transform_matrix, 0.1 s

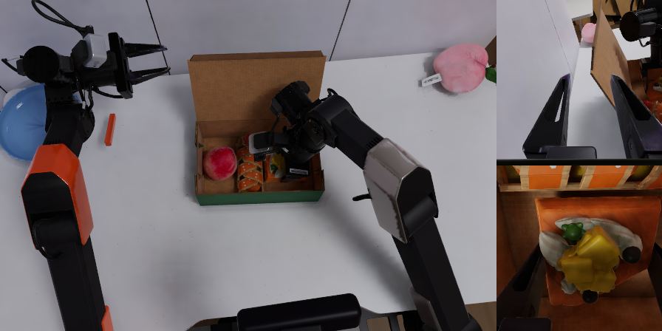R 374 -61 30, 3 29 -96, 100 -9 0, 75. L 512 153 256, 8 -100 0, -97 -7 -25, 34. Camera 74 50 870, 34 -4 -94, -11 -99 0
right matrix: 0.083 0.996 0.030 0.374 0.953 -0.088 0.291 -0.061 0.293 0.004 -0.956 0.030; gripper: 0.075
left matrix: -0.250 -0.965 0.077 0.512 -0.019 -0.074 -0.997 0.153 0.968 -0.251 0.000 0.256; gripper: 0.034

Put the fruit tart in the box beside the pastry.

right matrix: 0.084 0.996 0.030 0.374 0.953 -0.089 0.289 -0.062 0.290 0.005 -0.957 0.023; gripper: 0.064
left matrix: -0.250 -0.965 0.077 0.512 -0.019 -0.074 -0.997 0.152 0.968 -0.250 0.000 0.256
